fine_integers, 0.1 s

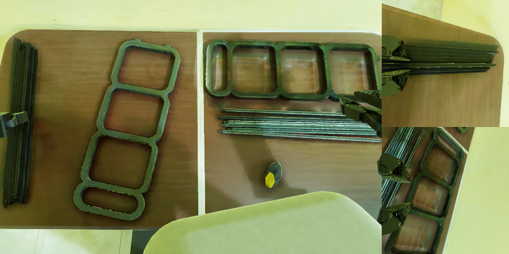R 450 -309 181, 64 31 -71, 43 -90 -1, 36. L 404 552 28, 51 7 -86, 14 -99 0, 15. Camera 152 49 846, 29 2 -96, 7 -100 0
44971,-30874,18123,-26878,-5986,-11104,3593,40407,55150,2752,-29893,-2106,-8255,1503

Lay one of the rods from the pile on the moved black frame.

44972,-30879,18127,-26878,-5974,-11113,3622,40116,55052,2361,-29939,-2088,-8100,1448
